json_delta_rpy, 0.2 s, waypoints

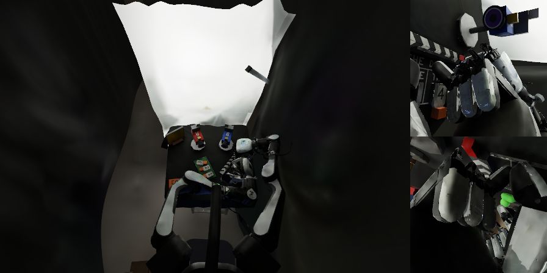R 466 -178 15, -61 22 -76, -30 -95 -4, 0, tips 35 81 60, 34 58 66, 21 72 4, 37 72 -9, 51 70 -22. L 385 -113 57, 19 34 -92, 91 -41 4, 22, tips 27 -96 81, 26 -48 82, 14 -73 20, 29 -74 7, 44 -78 -6. Camera -118 18 1182, 54 2 -84, 1 -100 -1

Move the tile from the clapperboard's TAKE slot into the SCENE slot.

{"right": {"position": {"x": -0.8, "y": 1.5, "z": -11.0}, "rotation": {"roll": -1.5, "pitch": 0.2, "yaw": 0.4}, "thumb": {"thumb_x": 0.0, "thumb_y": 0.2, "thumb_z": 0.1}, "index": {"index_x": 0.0, "index_y": 0.2, "index_z": -0.1}, "middle": {"middle_x": -0.1, "middle_y": 0.0, "middle_z": -0.1}}, "left": {"position": {"x": 2.3, "y": -41.1, "z": -3.1}, "rotation": {"roll": 2.5, "pitch": -0.5, "yaw": -5.0}, "grip": 0.29, "thumb": {"thumb_x": 0.0, "thumb_y": 0.7, "thumb_z": -0.2}, "index": {"index_x": -0.1, "index_y": -0.8, "index_z": -0.2}}}
